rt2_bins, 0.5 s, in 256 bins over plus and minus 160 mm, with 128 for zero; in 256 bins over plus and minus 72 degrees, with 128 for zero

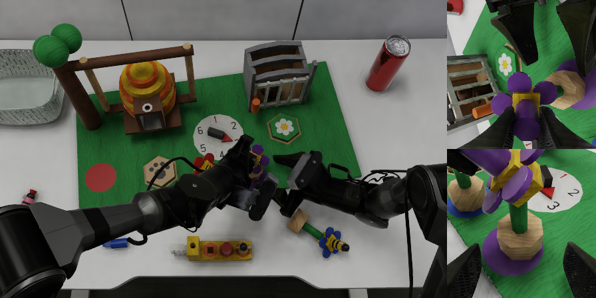R 324 -99 48, 43 80 -43, 88 -47 0, 66. L 319 -49 118, 59 -40 -70, -62 33 -71, 17. Camera -1 -8 889, 41 1 -91, 2 -100 0

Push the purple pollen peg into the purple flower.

0 135 142 121 127 129 127 87 128 128 128 128 128 128 255
